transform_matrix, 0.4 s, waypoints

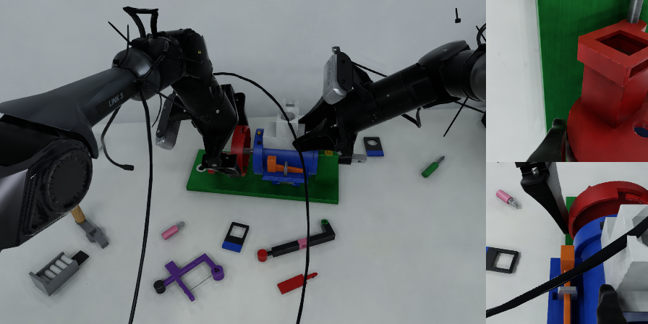R 466 -52 111, 13 81 -57, 99 -16 0, 37. L 481 55 72, 18 -27 -95, 96 -16 23, 86. Camera -12 20 547, 69 4 -72, 0 -100 -5
right matrix: 0.095 0.986 0.134 0.466 0.565 -0.164 0.808 -0.052 0.820 -0.001 -0.573 0.111; gripper: 0.037
left matrix: 0.212 0.961 0.178 0.481 0.949 -0.159 -0.272 0.055 -0.233 0.227 -0.946 0.072; gripper: 0.086

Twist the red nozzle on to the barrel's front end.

right matrix: 0.100 0.987 0.127 0.466 0.562 -0.161 0.811 -0.052 0.821 -0.010 -0.571 0.111; gripper: 0.000
left matrix: 0.200 0.964 0.177 0.480 0.951 -0.148 -0.272 0.047 -0.236 0.223 -0.946 0.072; gripper: 0.045
